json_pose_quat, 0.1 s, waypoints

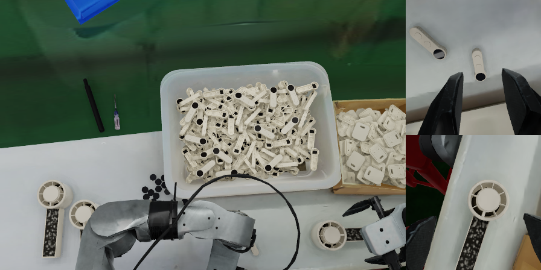R 131 -294 111, -16 53 -83, 96 27 -1, 80. L 167 -60 56, 1 1 -100, 34 94 1, 32. Camera 149 -11 867, 26 -2 -97, -10 -100 0
{"right": {"position": [0.131, -0.294, 0.111], "rotation": [0.234, -0.581, -0.760, -0.171], "gripper": 0.080}, "left": {"position": [0.167, -0.060, 0.056], "rotation": [0.005, 0.173, 0.985, 0.005], "gripper": 0.032}}

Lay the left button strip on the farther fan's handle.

{"right": {"position": [0.132, -0.294, 0.111], "rotation": [0.236, -0.578, -0.762, -0.173], "gripper": 0.081}, "left": {"position": [0.168, -0.062, 0.057], "rotation": [0.005, 0.166, 0.986, 0.002], "gripper": 0.033}}
